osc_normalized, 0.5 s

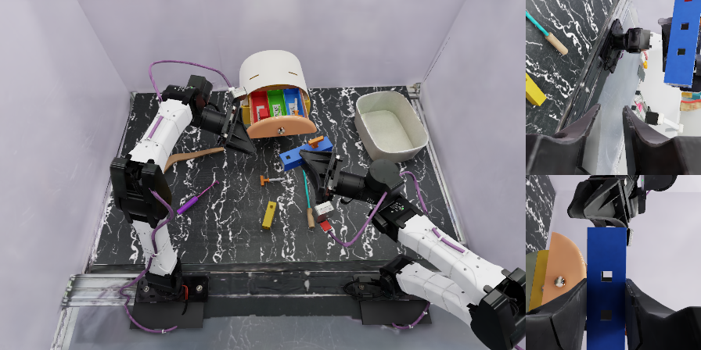R 240 -54 301, 31 95 0, -1 0 100, 32. L 307 72 259, -15 -92 -36, -34 -30 89, 22. Camera -178 25 951, 50 2 -86, 0 -100 -3

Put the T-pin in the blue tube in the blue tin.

[0.000, 0.000, 0.000, 0.000, 0.000, 0.000, 1.00, 0.046, -0.292, 0.263, -0.230, 0.278, -0.024, 0.54]
